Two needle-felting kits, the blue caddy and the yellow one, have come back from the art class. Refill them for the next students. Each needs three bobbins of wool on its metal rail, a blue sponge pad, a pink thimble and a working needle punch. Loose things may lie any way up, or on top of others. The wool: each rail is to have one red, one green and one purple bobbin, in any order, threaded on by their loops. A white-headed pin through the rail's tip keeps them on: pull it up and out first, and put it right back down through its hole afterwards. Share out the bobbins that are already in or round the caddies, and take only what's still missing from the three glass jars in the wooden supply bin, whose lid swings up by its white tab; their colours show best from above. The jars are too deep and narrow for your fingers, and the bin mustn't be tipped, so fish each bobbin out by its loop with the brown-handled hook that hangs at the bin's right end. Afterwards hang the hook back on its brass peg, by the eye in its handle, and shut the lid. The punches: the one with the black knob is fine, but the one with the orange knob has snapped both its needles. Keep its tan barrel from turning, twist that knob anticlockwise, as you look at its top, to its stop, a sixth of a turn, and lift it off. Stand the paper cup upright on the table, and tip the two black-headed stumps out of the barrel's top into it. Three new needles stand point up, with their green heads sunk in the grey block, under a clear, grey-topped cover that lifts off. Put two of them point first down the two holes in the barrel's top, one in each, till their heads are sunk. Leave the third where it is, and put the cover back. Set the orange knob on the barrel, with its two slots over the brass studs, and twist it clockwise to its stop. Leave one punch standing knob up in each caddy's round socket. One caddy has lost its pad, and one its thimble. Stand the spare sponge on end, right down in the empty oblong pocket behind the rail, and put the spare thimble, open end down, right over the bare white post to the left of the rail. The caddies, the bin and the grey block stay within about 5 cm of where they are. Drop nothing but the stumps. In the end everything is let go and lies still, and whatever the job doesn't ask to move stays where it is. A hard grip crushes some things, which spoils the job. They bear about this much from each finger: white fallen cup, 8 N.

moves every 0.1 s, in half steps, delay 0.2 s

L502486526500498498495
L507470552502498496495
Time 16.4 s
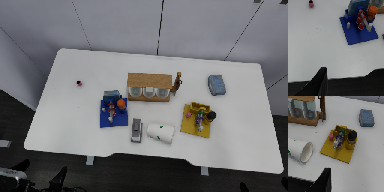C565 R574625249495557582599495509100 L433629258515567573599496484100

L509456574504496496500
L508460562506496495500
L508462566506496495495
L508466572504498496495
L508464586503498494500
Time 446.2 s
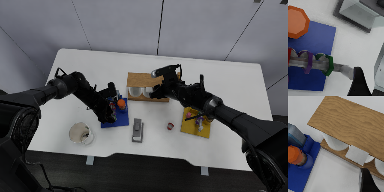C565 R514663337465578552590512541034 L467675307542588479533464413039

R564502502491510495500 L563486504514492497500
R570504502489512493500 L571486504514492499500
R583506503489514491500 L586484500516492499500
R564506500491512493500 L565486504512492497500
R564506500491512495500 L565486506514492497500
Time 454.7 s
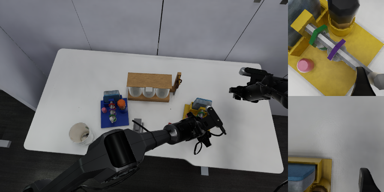C565 R600673330506595530598501478034 L561688298547586522543500410034

L495502507
L495502507
L495502507
L495502509
L495502509
L495502507
L494502505
L496502504
L496502504
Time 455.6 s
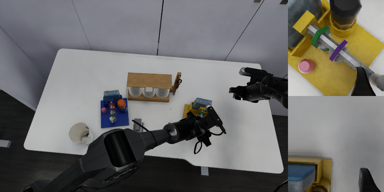C565 R600673330506595530598501478034 L560688299547586522543499410034

L496502504
L496500504
L496500504
L496502502
L496502502
L496502502
L496500502
L496502502
L496502502
L496502502
L496502502
L496502502
L496502502
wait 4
L498500498498500502494
L498500498498500502494
L498500498500500502488
L500500500500500500488
L500500500500500500488
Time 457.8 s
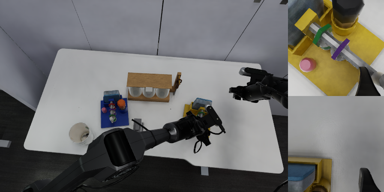C565 R600673330506595530598501478034 L560688299546586521544499410027

L500500500500500500489
L500500500500500500491
L502500500500500500492
L502500500500500500495
L502498500500500500495
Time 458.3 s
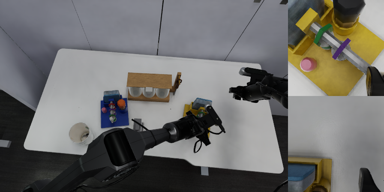C565 R600673330506595530598501478034 L560688300546586521544499410013

L500500498500500500504
hold
hold
hold
L500488498
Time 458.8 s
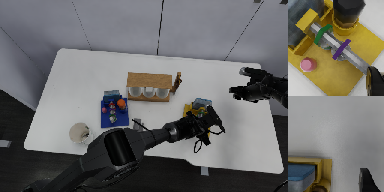C565 R600673330506595530598501478034 L560688300546586521544499410013

L502476498
L500460496
L500442498
R471504491494504503500 L488446481
R442506483490508505500 L475460464500498500500
R419508475484512505500 L465476451
R436506482488508503500 L480484462
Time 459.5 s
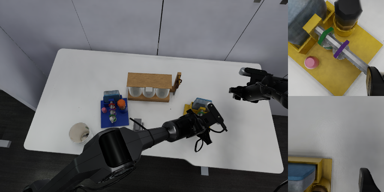C565 R598673329505596529597501477034 L558682299545587521544499410013

R438502482490510503505 L472484462504498496500
R434502480488510505505 L458482458503496494500
R421504473486514505500 L445482449503494494500
R440502479490508505500 L467484463501496494500
R440504481490510505500 L463474471501496494500
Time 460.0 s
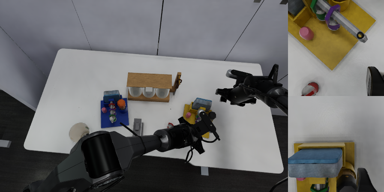C565 R585675325504598520595502470039 L548681290542588522547499412013

R436508482488510505500 L451464474501498494500
R423512475484514505500 L435458474501496494500
R438510482488510505500 L458468480501498494500
R438512485490510505505 L457466486
R432516486491512507505 L449460489502498496500
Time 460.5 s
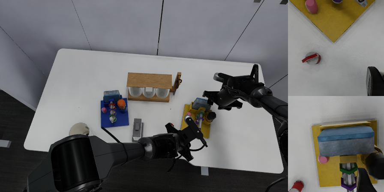C565 R572677320502599511593502464039 L536677284542588524551499414013

R422520483489514507500 L433454490
R438514485490510505500 L451464496
R438516485490510505500 L448464505502496496500
R434522484488512505500 L443462511502496496500
R424528481487512507500 L429456514502494496500
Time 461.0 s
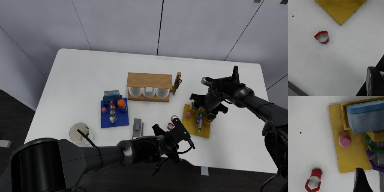C565 R560681317499600503590502457043 L525671282542587525553499415013

R438520485490510505500 L451466510
R440520485490510505505 L451468518
R434524484489512507505 L446466525502498498500
R430528482489512507500 L438462530502496500500
R440522483490510505500 L448470523
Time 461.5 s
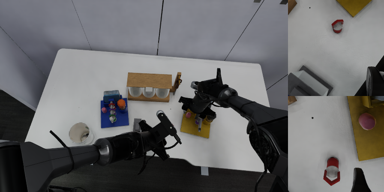C565 R548686313497600496587501451046 L513664285542587527555499417013

R449518487492508505500 L467484511
R455516490492506503500 L484494501
R457514490492506505500 L494498499
R461512489494506503500 L496498498
R467508491494506503500 L496498498
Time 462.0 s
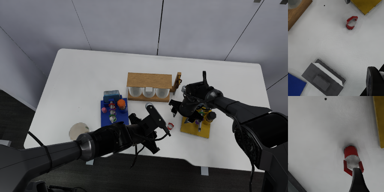C565 R538691310493599490585500447048 L506659289542586528557499418013

R471506495496504502500 L496498498
R473506494496504502500 L496498498
R475506494 L496498498
R475504494496504502500 L496498500
R477504494 L496498498
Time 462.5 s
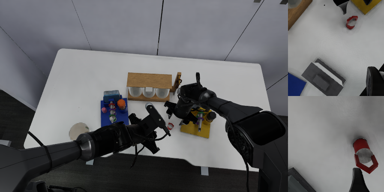C565 R534693309492599487583500444048 L506659289542586528557499418013

R482502496 L496498498
R486500497 L496498498
R490498499 L496498498
R490496499 L496498498
R492496499
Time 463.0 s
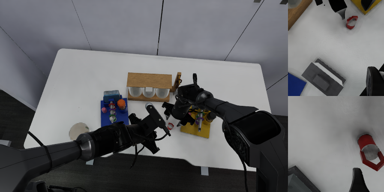C565 R532694308491599486582500443048 L506659289542586528557499418013

R492496499
R492496499
R492496499
R492496499
R492498501
R494498501
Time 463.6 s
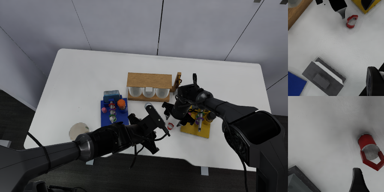C565 R531694308491599486582500443048 L505659289542586528557499418013

hold
hold
hold
R498520496498502498500
R497536494500504498500
R497538494
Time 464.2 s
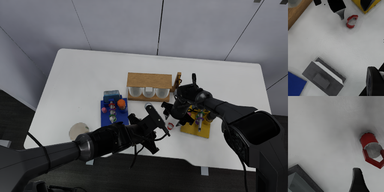C565 R531694308491599486582500443048 L505659289542586528557499418013

R498538498
R498534498502504500500
R500534496
R499530494
R500526496
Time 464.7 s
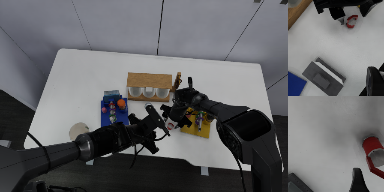C565 R530700307491598485581498441048 L505659289542586528557499418013

R500524496
R502524496
R500524496
R500520496
R502516496
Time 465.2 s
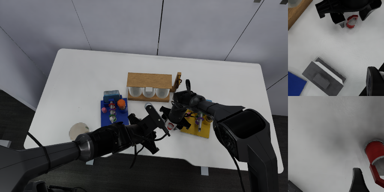C565 R530704307491598485580498441048 L505659289542586528557499418013

R502510496
R502508498
R502506498
R502506498
R502506498
R502506498
R502506498
R502506498
R502504498
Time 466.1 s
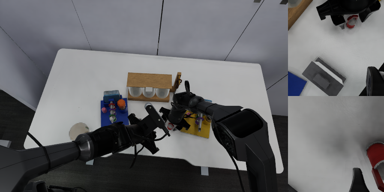C565 R529706306491598485580498440048 L505659289542586528557499418013

R502504498
hold
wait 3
R502502498500502500494
R500500500500502500494
R500500500500500500488
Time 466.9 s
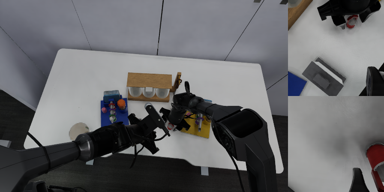C565 R530707306491599485580498440047 L505659289542586528557499418013

R500500500500500500488
R500500502500500500488
R500498502500500500488
R500498502500500500488
R500498502500500500488
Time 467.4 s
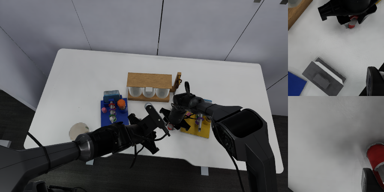C565 R530707306491599485580498440028 L505659289542586528557499418013

R500498502500500500494
R500498502502500500494
R498498504502500500494
R498498504502500500504
R500498502
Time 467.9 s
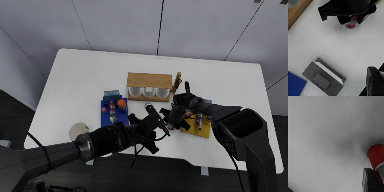C565 R530707306491599485580498440027 L505659289542586528557499418013

hold
R500472500
R500446500
R521426488500494500500
R544416476500486500500
R565434460498476498500
R578452457498472498500
R577466459500472496500
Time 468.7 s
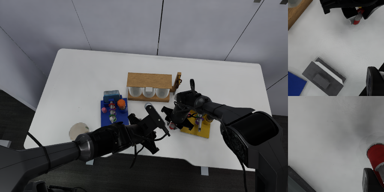C565 R532697303491599486582500443027 L505659289542586528557499418013

R577484459500470498500
R575498461502470498500
R569508468504472500500
R549506484504480500500
R541506492504484500500
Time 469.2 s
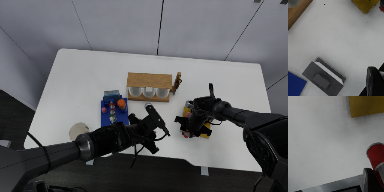C565 R547693293495598481591497459027 L505659289542586528557499418013

R538506499504484500500
R538508497504486500500
R536508499504486500500
R530506499504488500500
R522502502504490500500
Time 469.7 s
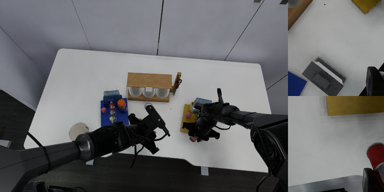C565 R554696289496598481595498468027 L505659289542586528557499418013

R517498511502494500500
R514496517
R512496521
R512496525
R512496517
